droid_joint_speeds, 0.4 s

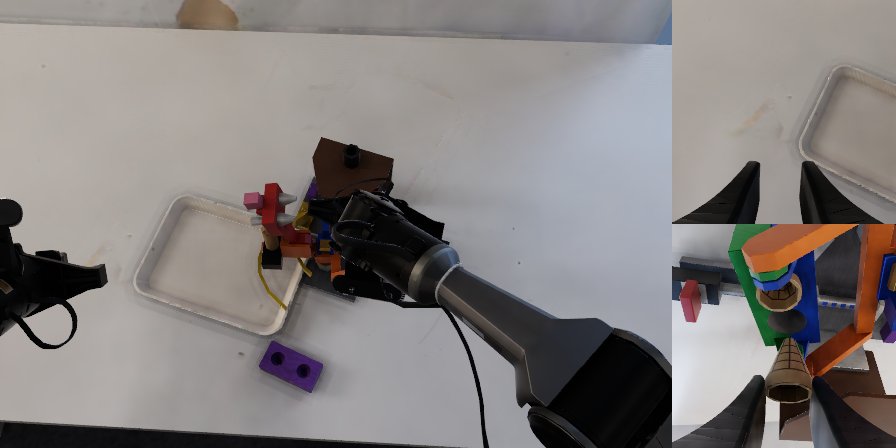R joints 42 109 -82 -30 53 -109, 358 -35 141, 49 -7 -87, 15 99 0, 23. L joints 8 49 -46 -2 54 1, 227 331 247, 58 12 -80, 17 -99 -3, 22. Camera -1 -14 873, 43 4 -90, 6 -100 -2

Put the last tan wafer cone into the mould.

[0.00, 0.06, 0.05, -0.05, -0.08, 0.06, 0.79, 0.00, 0.00, 0.00, 0.00, 0.00, 0.00, 0.77]
